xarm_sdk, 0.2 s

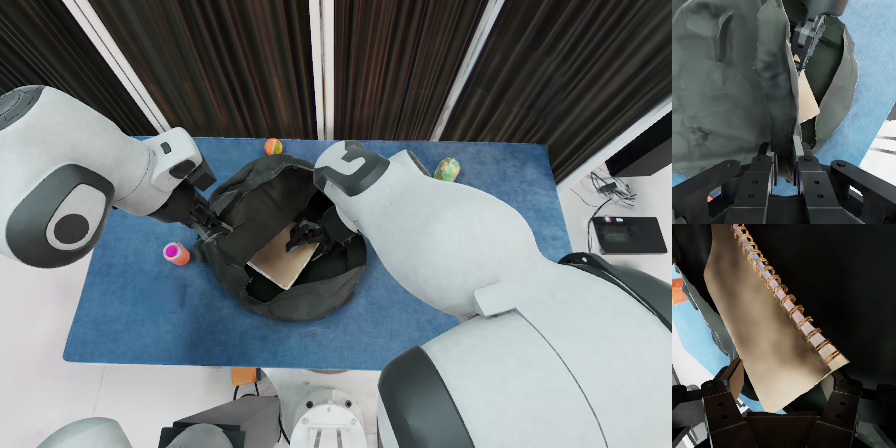R 431 74 69, -31 66 -69, -1 -73 -69, 60. L 412 203 257, 1 -34 -94, -80 -57 20, 11. Camera 194 -4 848, 37 1 -93, 5 -100 1
right.set_servo_cartesian([430.8, 74.0, 68.5, -135.1, 13.1, 12.2])
right.set_gripper_position(597)
left.set_servo_cartesian([412.0, 203.1, 256.9, 168.1, -16.3, -51.3])
left.set_gripper_position(107)

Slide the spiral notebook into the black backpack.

right.set_servo_cartesian([423.7, 37.9, 95.2, -140.1, 12.2, 12.0])
right.set_gripper_position(596)
left.set_servo_cartesian([412.1, 203.1, 256.9, 168.1, -16.4, -51.3])
left.set_gripper_position(0)
